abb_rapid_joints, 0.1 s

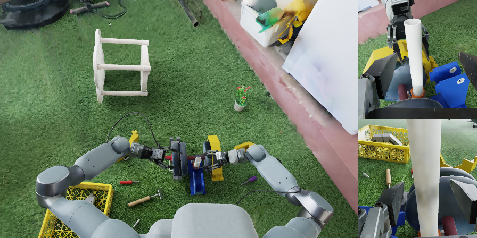R joints -32 49 -30 70 35 27 -62, 392 -23 257, -8 96 -28, 99 12 11, 57. L joints -4 -33 78 -83 -55 -38 52, 375 77 339, -12 -95 -28, -98 16 -15, 71. Camera 63 58 1472, 43 2 -90, 3 -100 -1
T_ROB_R: MoveAbsJ [-32.3,49.4,-30.0,69.7,34.5,26.8,-61.9], vmax, fine, tool0;
T_ROB_R: g_MoveTo 56.7;
T_ROB_L: MoveAbsJ [-3.8,-32.7,78.0,-82.6,-54.8,-38.0,51.6], vmax, fine, tool0;
T_ROB_L: g_MoveTo 70.5;

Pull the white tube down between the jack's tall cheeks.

T_ROB_R: MoveAbsJ [-32.1,46.8,-29.1,69.4,36.8,27.9,-64.5], vmax, fine, tool0;
T_ROB_R: g_MoveTo 58.1;
T_ROB_L: MoveAbsJ [-3.3,-35.4,77.9,-83.2,-53.1,-36.7,47.8], vmax, fine, tool0;
T_ROB_L: g_MoveTo 69.7;
